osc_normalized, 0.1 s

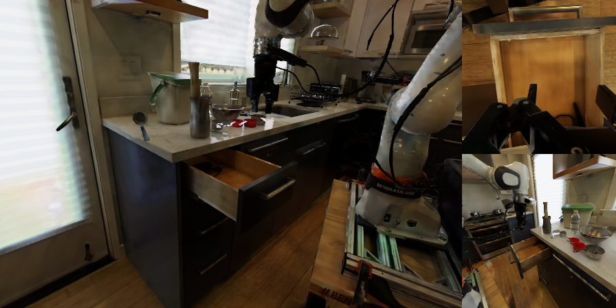R 403 37 145, -11 19 -98, 33 93 15, 62. Camera 135 741 267, 44 -83 -35, -87 -49 6

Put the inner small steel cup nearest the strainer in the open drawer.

[0.063, -0.067, -0.010, -0.011, -0.012, -0.026, -0.03]
